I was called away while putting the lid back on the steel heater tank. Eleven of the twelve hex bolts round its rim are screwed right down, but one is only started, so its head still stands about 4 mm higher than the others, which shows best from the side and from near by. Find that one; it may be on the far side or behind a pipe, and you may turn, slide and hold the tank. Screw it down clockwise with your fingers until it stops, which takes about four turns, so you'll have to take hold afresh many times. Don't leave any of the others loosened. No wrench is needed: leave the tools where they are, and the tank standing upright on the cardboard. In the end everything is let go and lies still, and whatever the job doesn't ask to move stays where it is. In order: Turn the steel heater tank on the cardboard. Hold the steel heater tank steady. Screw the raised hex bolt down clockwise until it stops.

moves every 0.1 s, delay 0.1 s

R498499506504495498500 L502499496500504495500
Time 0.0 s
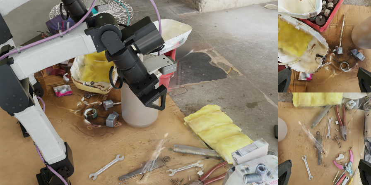C535 R513642445543588521546499411090 L462643550540589520544500410090

R497498512507491496500 L504497493501508490500
R494497518511486493500 L505495488502512484500
R491492521514483490500 L505489486503515478500
R490489523516481488500 L506486485504516475500
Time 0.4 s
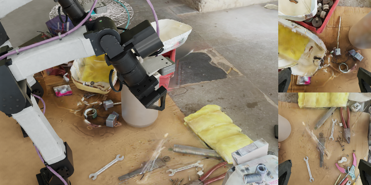C535 R512643447543586528552502414090 L462645548548586518539498408090

R491488525517480487500 L508485484504517474500
R492488526518479487500 L510484484504518474500
R492488527518479488500 L510484484504518474500
R492487527518479487500 L509483483504519474500
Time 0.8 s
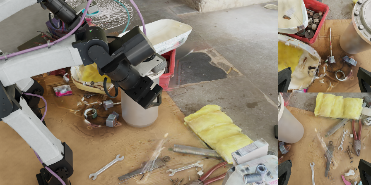C535 R509643452545576547565508424090 L461644544567573513527493404090

R490486527518479487500 L509482482505519473500
R489485526518479486500 L508481481505519473500
R489484526518479486500 L507480481506519473500
R489484525518479486500 L506479481506519473500
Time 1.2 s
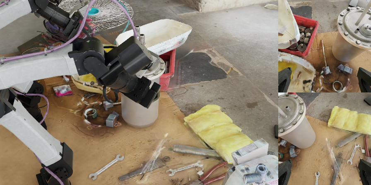C535 R507642458542563565577512438090 L461642541582556506513491401090

R488484525518479486500 L505480481506519472500
R488484524518479486500 L504481481506519473500
R487484524518479486500 L503481480506519473500
R487483523518479486500 L502482483506516477500
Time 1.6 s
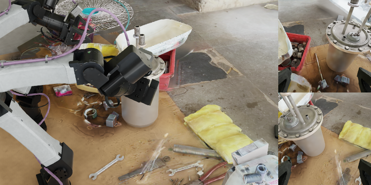C535 R505641465536549580588512454090 L462641538593536496499492400090

R487483521517480486500 L501484486506513481500
R488484516514484489500 L501485489505510486500
R489484514512486490500 L501487492503507490500
R489486512511487491500 L500490493501505494500
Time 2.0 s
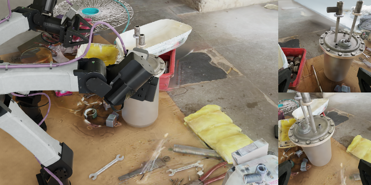C535 R503640469527535590594508468090 L462639536597522489489498401090

R488488512511487491500 L499492495500504496500
R488490511510488493500 L499494495499503497500
R488491512509489493500 L499495495499503497500
R489491512509489494500 L499496496500502498500
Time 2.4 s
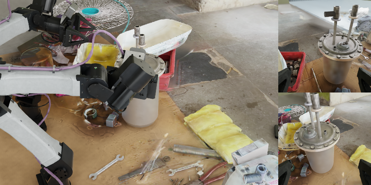C535 R502639472522526594597504477090 L462638535597519487486500401090

R490493510507491495500 L499498497
R492492506505493497500
R493492504504495498500
R493494503503496499500
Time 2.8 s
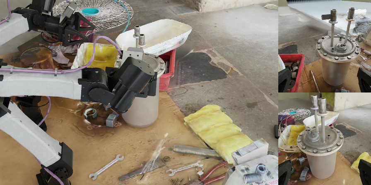C535 R501638474518521596598500482090 L462637534597517485485500401090

R493495503503496500500
R493496503502496501500
R493497502502497501500
R495498501
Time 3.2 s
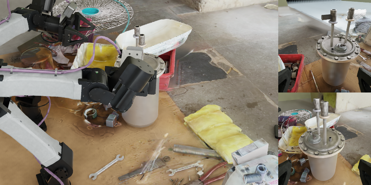C535 R501637474516519597599500484090 L462637534597517485485500401090

R497499500
hold
hold
hold
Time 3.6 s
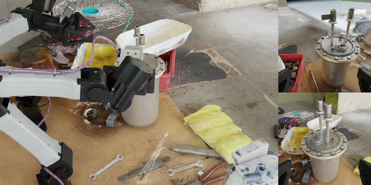C535 R499637475514518597599500486090 L462637534597517485485500401090

hold
R502502501499507502477
R503503502498515503477
R502502503498522502460
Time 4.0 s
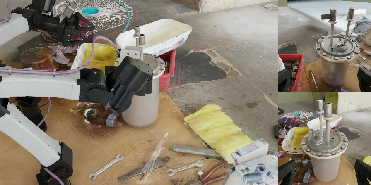C535 R498638475515518597599502484074 L462637534597517485485500401090

R505498503498528500470
R509497503499532499484 L500500501500500500460
R513497503499535499500 L500500501500500500460
R516497503500537499500 L500500501500500500460
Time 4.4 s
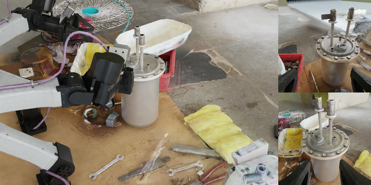C535 R493638479531520593595501468039 L462637534597517485485500401061

R518495502501538498500 L500499500500500500469
R520495501501539498500 L500499500500500500479
R522494500502540498500 L500499500500500500494
R523490501503540497500
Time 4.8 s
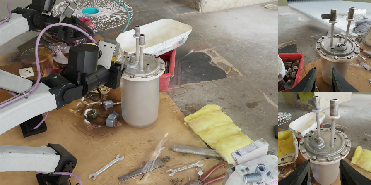C535 R489639485546521586588500452039 L462637534597517485485499401020

R524489502503539497500
R524488504504539497500
R522481504506537496500
R521472497509530495500
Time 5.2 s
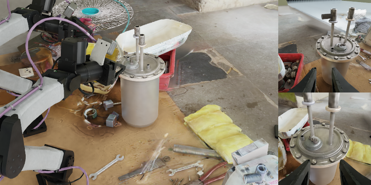C535 R489644493567527569572497431039 L462637534597517485485499401020

R520469496510527495500
R517470497510524495500
R513474503509522496500
R510479502507517496500
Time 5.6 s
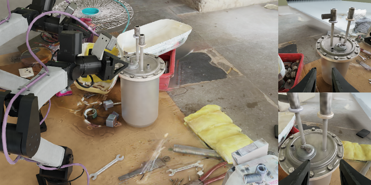C535 R492642496580525555558496418039 L462637534597518485485499401020

R510481498507514497500
R509479498507512497500
R508480502506511497500
R506482504505509497500
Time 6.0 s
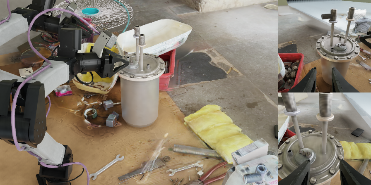C535 R493642498584524548550496414039 L462637534597518485485499401020

R506484504504509498500
R505484502504508498500
R505483499505507498500
R505486496504507497500
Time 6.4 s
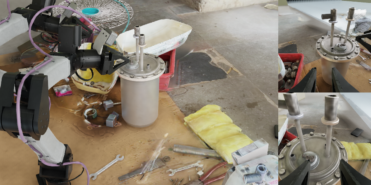C535 R493641501586524546548496412039 L462637534597517485485499401020

R505487495503506497500
R505487496503506497500
R505487496503505498500
R504488497503504498500
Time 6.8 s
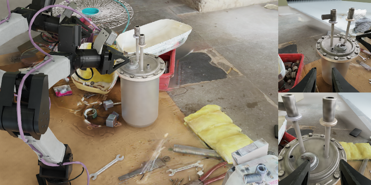C535 R493641500587523544546497411039 L462637534597517485485500401020

R503490498503503499500
R502495499
R501498500
hold
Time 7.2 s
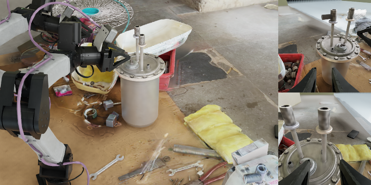C535 R494638499589520541543498410039 L462637534597517485485500401020

hold
hold
R506501506501499497500
R512502511502498494500
R519506515502497493500
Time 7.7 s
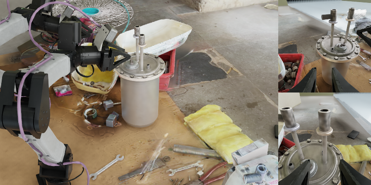C535 R495637500589519542542500409039 L462637534597517485485500401020

R522512515501497493500
R517510513501496495500
R514507512501496496500
R512504510500496498500
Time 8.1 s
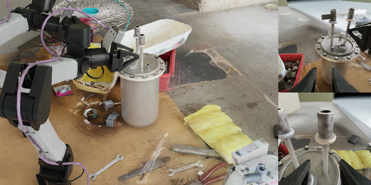C535 R501639504590513541541499409039 L462637534597517485485500401020

R511506509499497499500
R510508508498497499500
R506505507499497499500
R506503505499497499500
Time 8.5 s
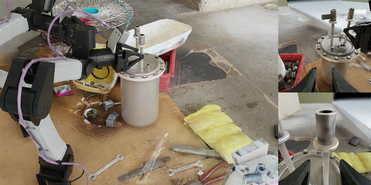C535 R505640506590512541541499409039 L462637534597517485485500401020

R507503505
R508504505
R509505505498498500500
R505503505
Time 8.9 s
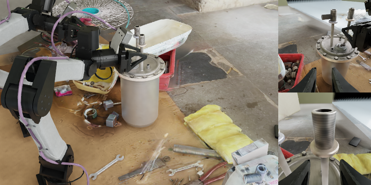C535 R507641506591511541541500409039 L462637534597517485485500401020

R503500504
R501499503
R501499503
R501499503
R501499502
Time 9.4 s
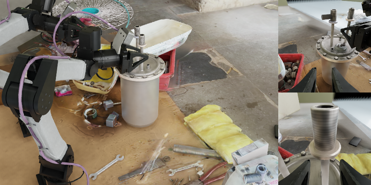C535 R508642507590512541541499409039 L462637534597517485485500401020

R501499502
hold
hold
hold
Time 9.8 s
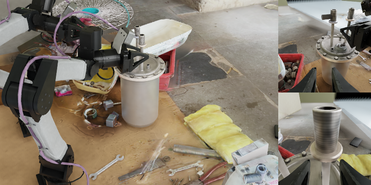C535 R509642507590512542543498410039 L462637534597517485485500401020

hold
R500500500500501500462
R500500500500501500462
R500493500503501500484
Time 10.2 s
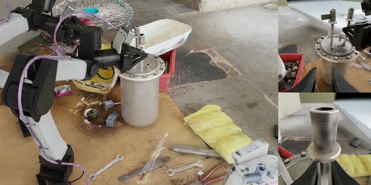C535 R509641507590512542543498410017 L462637534597517485485500401020

R500486501507501499485
R501479501509501498485
R501472501512501498490
R501468501513501498490
R501465501513501497490
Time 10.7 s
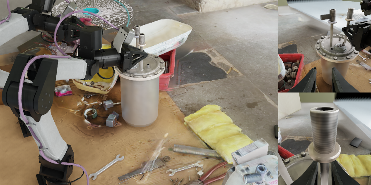C535 R509641507590512542543498410017 L462637534597517485485500401020

R500463502514498497490
R499461503514496497490
R499461505514490496490
R498460506514486495490
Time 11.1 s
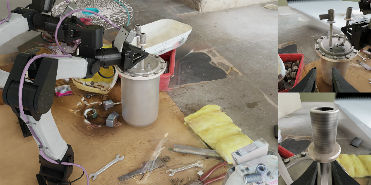C535 R510641508589513543544497410017 L462637534597517485485500401020

R496459508514480494490
R494458509514475494490
R492457509514472493490
R488457509514469493490
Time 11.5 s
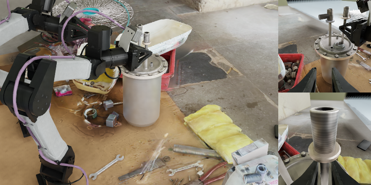C535 R512641509584515553554497416017 L462637534597517485485500401020

R485457510514468492490
R483457511514467492490
R480458513514467492490
R479458513513466492490
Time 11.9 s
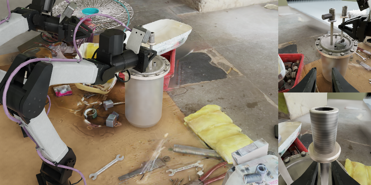C535 R516641510568516571573498431017 L462637534597517485485500401020

R477459515513466492490
R477461516512465493490
R476462518511464493490
R475463519510463494490
